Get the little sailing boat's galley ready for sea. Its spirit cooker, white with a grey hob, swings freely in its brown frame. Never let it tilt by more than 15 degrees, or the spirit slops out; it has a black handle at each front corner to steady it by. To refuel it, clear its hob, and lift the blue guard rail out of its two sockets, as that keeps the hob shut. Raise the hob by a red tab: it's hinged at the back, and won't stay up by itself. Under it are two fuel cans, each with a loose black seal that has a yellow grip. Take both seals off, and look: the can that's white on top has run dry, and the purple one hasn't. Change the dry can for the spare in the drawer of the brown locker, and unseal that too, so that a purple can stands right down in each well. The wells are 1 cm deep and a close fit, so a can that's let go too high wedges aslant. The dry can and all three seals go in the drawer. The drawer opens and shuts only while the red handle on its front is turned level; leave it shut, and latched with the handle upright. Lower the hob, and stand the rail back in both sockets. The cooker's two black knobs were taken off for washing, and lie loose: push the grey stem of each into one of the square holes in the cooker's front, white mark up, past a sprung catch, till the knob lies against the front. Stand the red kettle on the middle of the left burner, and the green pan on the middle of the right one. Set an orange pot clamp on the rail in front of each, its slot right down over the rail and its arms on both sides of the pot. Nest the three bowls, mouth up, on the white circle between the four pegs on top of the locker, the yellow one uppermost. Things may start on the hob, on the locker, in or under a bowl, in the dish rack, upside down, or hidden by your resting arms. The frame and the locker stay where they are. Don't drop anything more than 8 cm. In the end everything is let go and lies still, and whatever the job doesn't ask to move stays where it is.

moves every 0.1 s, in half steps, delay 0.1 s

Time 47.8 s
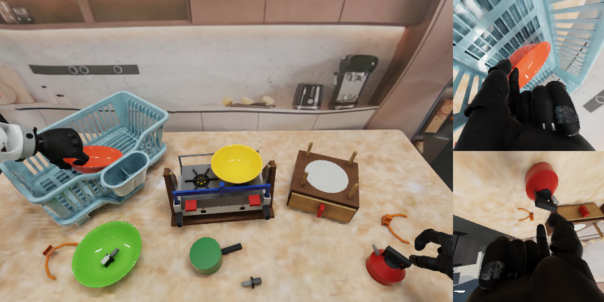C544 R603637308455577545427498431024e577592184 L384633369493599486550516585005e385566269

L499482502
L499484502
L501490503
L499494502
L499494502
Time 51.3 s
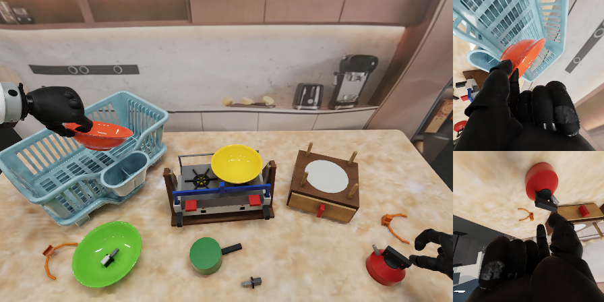C544 R603637308455577545427498431024e577592184 L407596365501600499555501583003e374550256

L561460483514506493500
L564466482512506493500
L567468482512506493500
L561470483512506493500
L564478487512506493500
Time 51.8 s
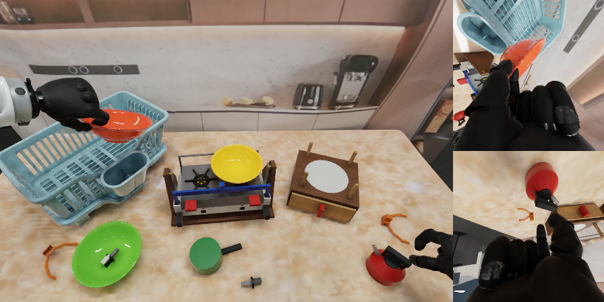C544 R603637308455577545427498431024e577592184 L422589361507599509559489580003e372549252

L570484488511504495500
L567488489508504496500
L568494492506506494500
L574502496506504494500
L573504495505504496500
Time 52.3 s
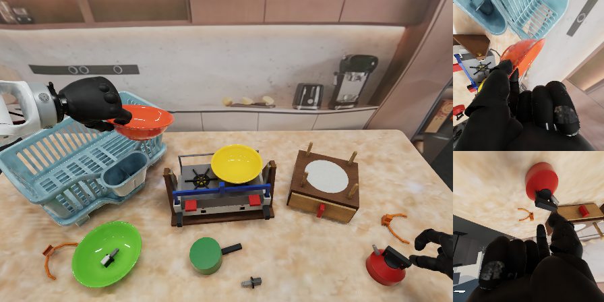C544 R603637308455577545427498431024e577592184 L438588359511598516559481578003e373550253

L574506493505504496500
L574504496507504497500
L574506493507504497500
L573506495505504496500
L574506496505504496500
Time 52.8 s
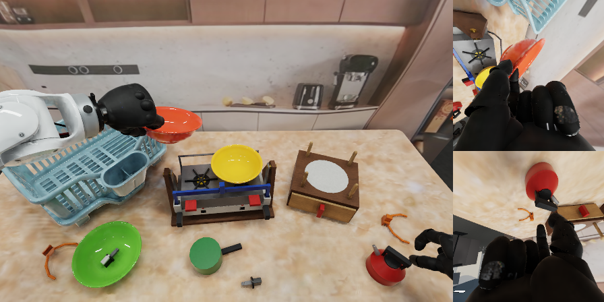C544 R603637308455577545427498431024e577592184 L455591358513597520561476576003e376553260

L573506495506504494500e519506534
L571506494506504494500e520506532
L574506496507504497500
L574502496507504497500
L571506494505504496500
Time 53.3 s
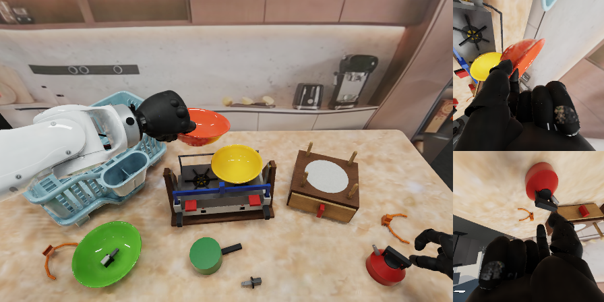C544 R603637308455577545427498431024e577592184 L474594357516596524562471573003e382556268

L573506495505502496500
L570506496505502496500
L570506496505504496500
L570508498505502496500
L570506498505502496500
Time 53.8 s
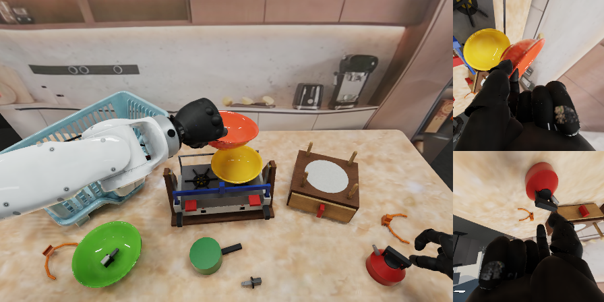C544 R603637308455577545427498431024e577592184 L491597356519594528562466571003e390561277

L569506497505504496500
L568506499505502496500
L568508499505502496500
L569508497505502496500
L570508498505502496500
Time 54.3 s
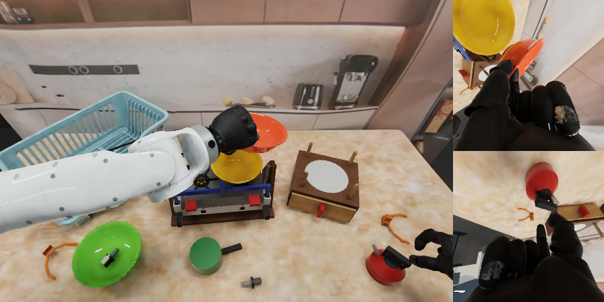C544 R603637308455577545427498431024e577592184 L509600356522592531563462568003e402566285

L569506497505502496500
L568506499505502496500
L569508500505502496500
L566508498505502496500
L565512500505502496500
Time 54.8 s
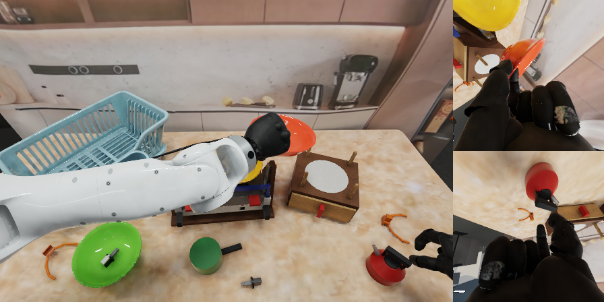C544 R603637308455577545427498431024e577592184 L527603354526590534563457565003e416571290

L565516502505502496500
L564516501505502496500
L563520503
L564524504505500496500
L560524504505500496500
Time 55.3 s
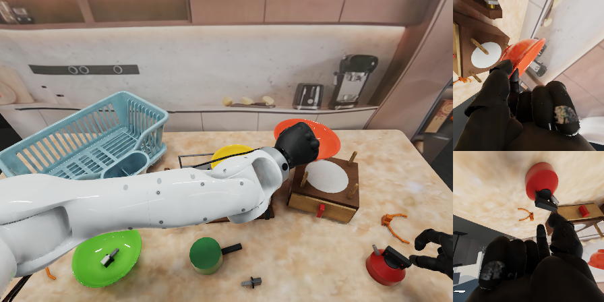C544 R603637308455577545427498431024e577592184 L543608355528588538563453562003e431575292

L557530504
L558530507504502498500
L554528505
L531518504
L526512505
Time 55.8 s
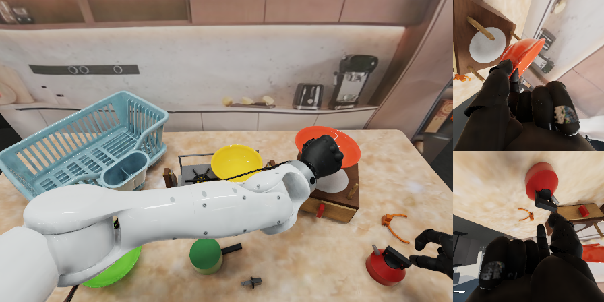C544 R603637308455577545427498431024e577592184 L556616355529587539563452561003e445579291

L527510506502500497500
L531510501
L522510503
L519506503
L517502504504500498500
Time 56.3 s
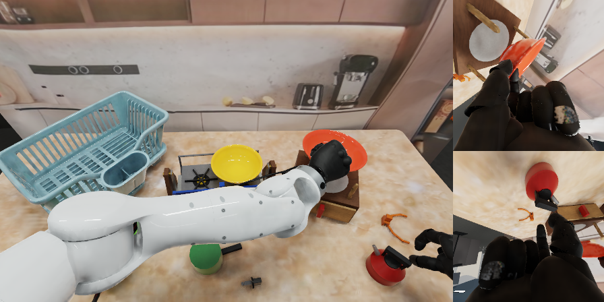C544 R603637308455577545427498431024e577592184 L562620356530587540563451560003e452581289

L515500503
L514502500
L516502501
L514500500
L507498500
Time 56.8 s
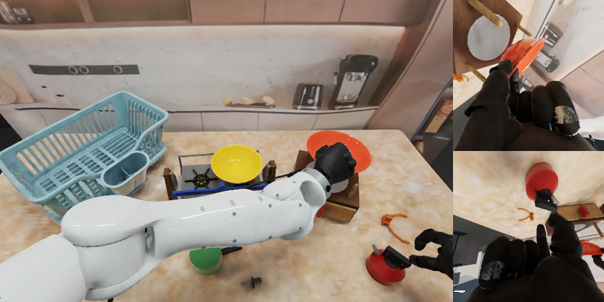C544 R603637308455577545427498431024e577592184 L565622356530586541563450560003e456581288

L504496501
L504494501
L504494501
L504492501
L504492498
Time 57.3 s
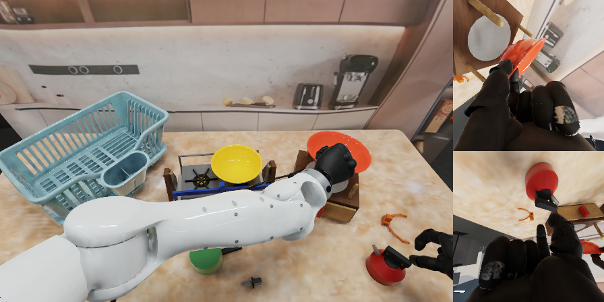C544 R603637308455577545427498431024e577592184 L565622356530586541563450560003e456581288

L503494499
L503496499
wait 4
L497518505505502496500
L493538507511502491500
L489556505505500496500
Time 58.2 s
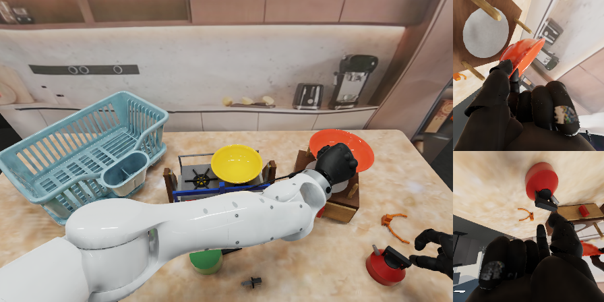C544 R603637308455577545427498431024e577592184 L565623357535582544561444556003e457583287

L494552501
L500530500
L498526499
L498526499
L498524499
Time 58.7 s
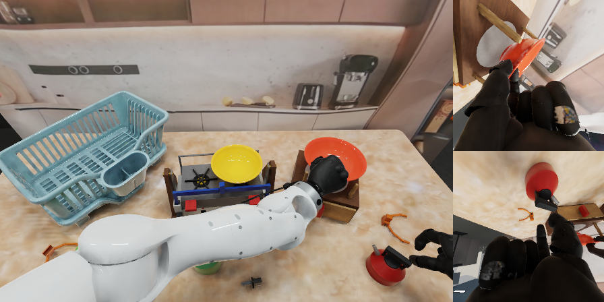C544 R603637308455577545427498431024e577592184 L565632357535583544561444556003e461586283

L500520500
L500514500
L498514499
L498516499
L498520499
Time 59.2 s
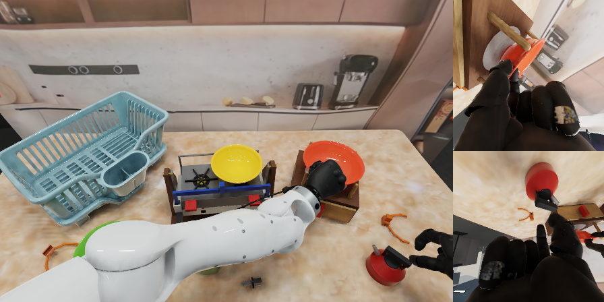C544 R603637308455577545427498431024e577592184 L565635357535582545561444556003e463587281

L498516499
L498510499497498501535
L498506499498500499535
L498504499500500500519
L497506501
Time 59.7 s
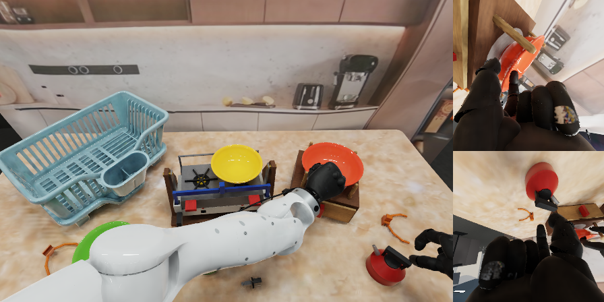C544 R603637308455577545427498431024e577592184 L565637357535582545561443556031e464588280

L498506499
hold
hold
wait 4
L487470484
L475440469
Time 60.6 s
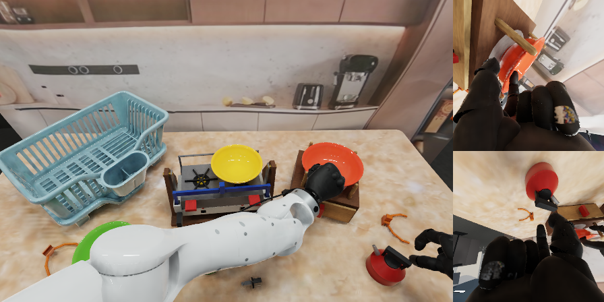C544 R603637308455577545427498431025e577592184 L564636355534583544561445557031e461588281

L462438463498496496500
L455454459496490492500
L466476468496492495500
L461488472494488494500
L444494473493482493500
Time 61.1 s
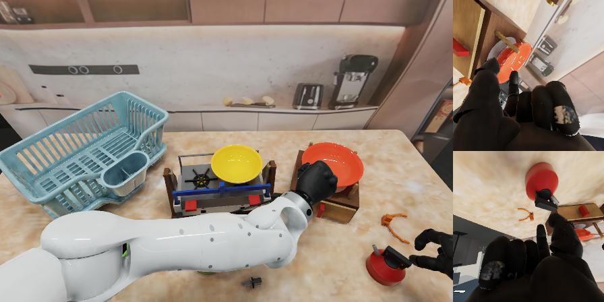C544 R603637308455577545427498431025e577592184 L553627348533583545553445565031e444588285

L439502472490482493500
L443500470490482493500
L440496470491480492500
L442500472493480493500e459528471
L440500470493480493500e460534462
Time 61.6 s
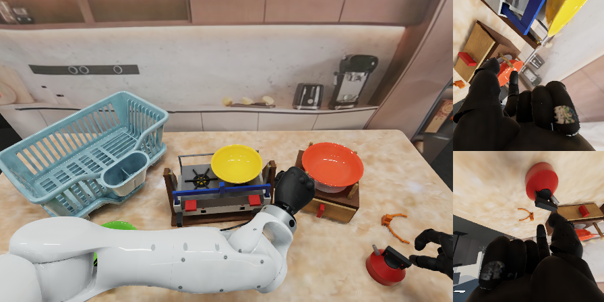C544 R603637308455577545427498431025e577592184 L536627342529585545536447577031e433590282

L436502470488478492500
L440498475491480492500
L443496474491482492496e464530457
L437500473490480493500e464538443
L437504473488478492500
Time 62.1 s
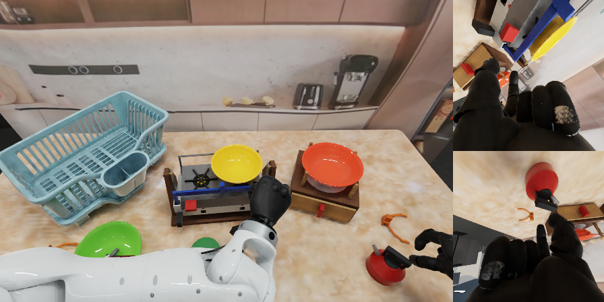C544 R603637308455577545427498431025e577592184 L520627334526587542517453586031e424597273

L439500472489480491500
L437496473491478492500e471528442
L440498475493480493500e476534431
L438504474488480492500
L432502477490478493500
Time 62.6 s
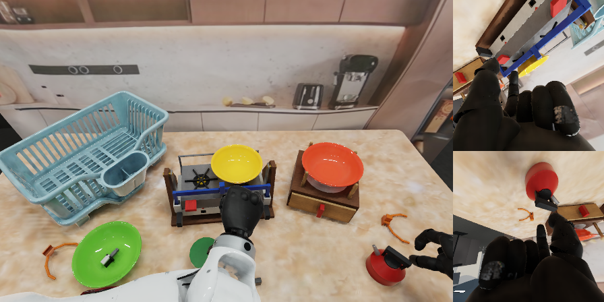C544 R603637308455577545427498431025e577592184 L504628327524589539498460592031e417604259

L439498477493478493500e480518439
L439504477490480493500e484522430
L432510479488478492500
L433506485492478495500
L437508487492480495500e487508446
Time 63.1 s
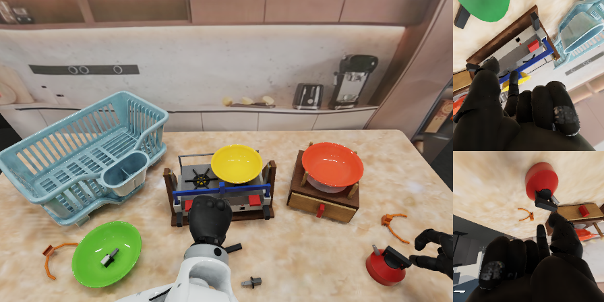C544 R603637308455577545427498431025e577592184 L488629322522591536477469592031e412607246

L434514488489478495500e490508438
L433516489491478496500
L432516494491480496500
L430520494491480496500e490500453
L433520497491480496500e500504445
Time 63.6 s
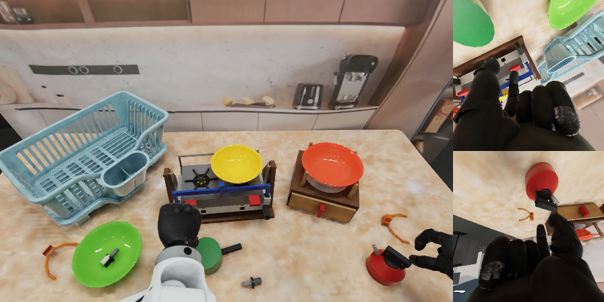C544 R603637308455577545427498431025e577592184 L471633320519593532459478589031e408607236

L432522494488478497500
L431518495491478496500
L433520497491478496500e502500461
L431522495489478498500e511504454
L431522495489478495500
